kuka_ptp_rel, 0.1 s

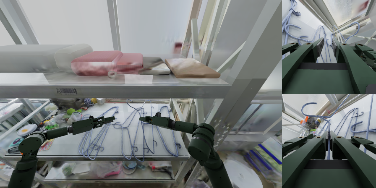R joints 119 -110 52 111 7 -82 -132, 522 -8 158, 58 67 -47, 26 -70 -67, 4. L joints -90 -89 97 -134 -47 74 -29, 547 194 127, 57 -77 -29, -23 -49 84, 26. Torso joints 246. Base. Camera 107 0 622, 83 0 -55, 0 -100 0

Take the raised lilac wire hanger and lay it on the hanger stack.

R: PTP_REL {A1 2.86, A2 0.79, A3 -1.29, A4 -1.24, A5 -0.68, A6 -4.99, A7 -0.79}
R: GRIP(0.0)
L: PTP_REL {A1 -2.29, A2 2.31, A3 1.69, A4 -0.85, A5 3.13, A6 1.71, A7 1.22}
L: GRIP(26.3)
